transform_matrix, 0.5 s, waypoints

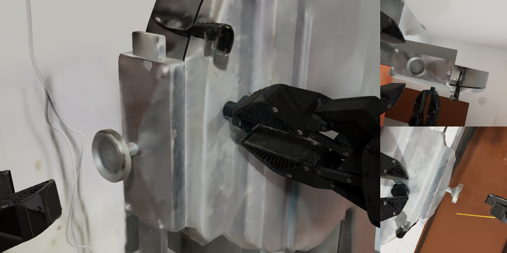R 423 -166 555, 100 -1 0, 0 38 92, 29. L 510 -2 517, 1 -100 0, -98 -1 21, 65. Camera 188 157 695, 65 -68 -35, -72 -69 0
right matrix: 0.015 0.001 1.000 0.423 0.925 0.380 -0.014 -0.166 -0.380 0.925 0.004 0.555; gripper: 0.029
left matrix: 0.211 -0.977 0.011 0.510 0.001 -0.011 -1.000 -0.002 0.977 0.211 -0.002 0.517; gripper: 0.065

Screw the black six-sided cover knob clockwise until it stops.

right matrix: 0.012 0.002 1.000 0.423 0.952 0.307 -0.012 -0.168 -0.307 0.952 0.002 0.555; gripper: 0.016
left matrix: 0.212 -0.977 0.011 0.510 0.001 -0.012 -1.000 -0.002 0.977 0.212 -0.002 0.517; gripper: 0.064
